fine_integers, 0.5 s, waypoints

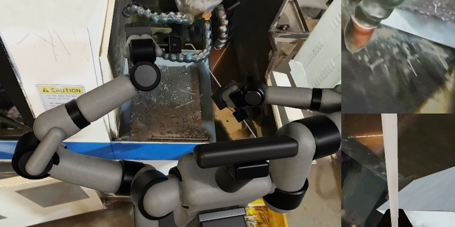R 390 -164 132, 68 -19 -70, -27 82 -50, 4. L 394 156 372, 54 1 -84, -84 1 -54, 89. Camera -136 182 965, 47 -13 -87, -14 -99 7
39022,-16439,13172,-5891,23348,-5044,417,39415,15621,37223,-18866,18924,-5470,8938

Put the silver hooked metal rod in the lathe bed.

43328,-23244,4987,-2188,25935,-5126,0,39415,15621,37223,-18866,18924,-5470,8938
